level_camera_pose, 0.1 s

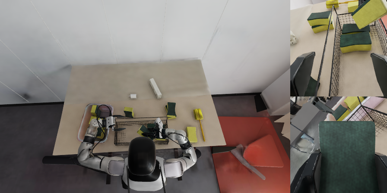R -19 947 298, -96 25 13, 26 66 71, 50. L -150 931 353, 94 31 14, 7 24 -97, 66. Camera 1110, -2 86 50, 100 2 0
R495737324404525513526566571050 L463733338594531514507524403066

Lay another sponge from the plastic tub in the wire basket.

R491739327410534528544559568037 L454734345588537531525518405066
